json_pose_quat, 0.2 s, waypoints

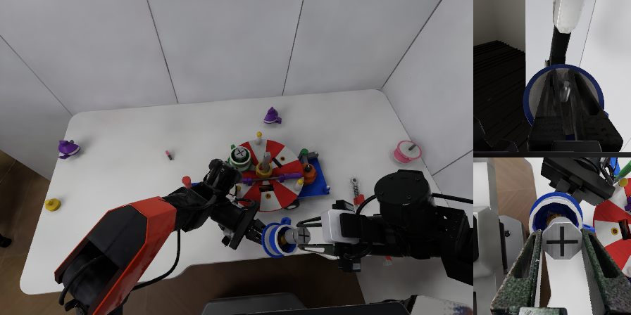R 163 -70 238, 20 74 -64, 98 -14 15, 29. L 177 -25 152, -59 -80 -10, 81 -58 -10, 8. Camera 73 61 688, 51 -5 -86, -9 -100 0
{"right": {"position": [0.163, -0.070, 0.238], "rotation": [0.222, -0.665, -0.616, -0.359], "gripper": 0.029}, "left": {"position": [0.177, -0.025, 0.152], "rotation": [0.273, 0.642, 0.370, -0.614], "gripper": 0.008}}

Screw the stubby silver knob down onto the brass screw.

{"right": {"position": [0.158, -0.063, 0.233], "rotation": [0.223, -0.655, -0.626, -0.359], "gripper": 0.015}, "left": {"position": [0.175, -0.025, 0.152], "rotation": [0.269, 0.641, 0.370, -0.617], "gripper": 0.000}}
